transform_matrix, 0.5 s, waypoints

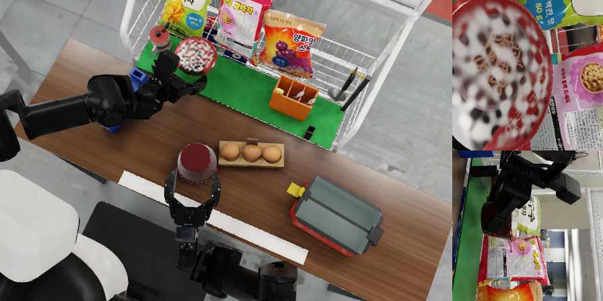R 360 -115 120, 95 33 0, 33 -95 0, 92. L 641 12 64, 78 -16 -60, -20 -98 0, 81. Camera 175 -279 1249, 22 9 -97, 39 -92 0
right matrix: -0.003 0.326 0.945 0.360 0.001 -0.945 0.326 -0.115 1.000 0.002 0.003 0.120; gripper: 0.092
left matrix: 0.589 -0.204 0.782 0.641 -0.125 -0.979 -0.161 0.012 0.798 -0.003 -0.602 0.064; gripper: 0.081

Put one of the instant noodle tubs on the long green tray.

right matrix: -0.001 0.324 0.946 0.359 -0.003 -0.946 0.324 -0.114 1.000 -0.003 0.002 0.119; gripper: 0.091
left matrix: 0.587 -0.133 0.799 0.660 -0.078 -0.991 -0.108 0.018 0.806 0.002 -0.592 0.060; gripper: 0.071
